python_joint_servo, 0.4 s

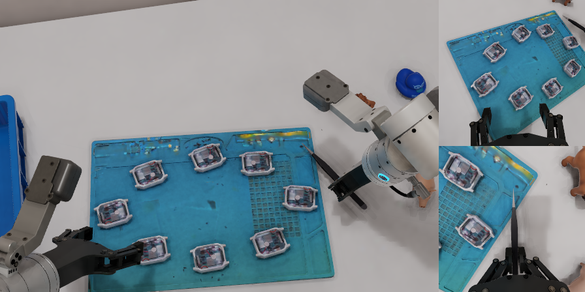R joints 56 33 -81 -71 79 56 -14, 507 -157 33, 25 13 -96, 53 -85 3, 9. L joints -6 43 24 -101 -52 47 -8, 444 172 86, 49 -50 -72, -47 -84 26, 72. Camera 126 76 911, 47 -7 -88, -14 -99 0
right.servo_j([0.985, 0.574, -1.414, -1.245, 1.371, 0.979, -0.247])
right.gripper.move(0.009)
left.servo_j([-0.103, 0.755, 0.412, -1.757, -0.911, 0.821, -0.134])
left.gripper.move(0.072)

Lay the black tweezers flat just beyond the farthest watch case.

right.servo_j([1.145, 0.443, -1.652, -1.126, 1.115, 0.851, 0.054])
right.gripper.move(0.002)
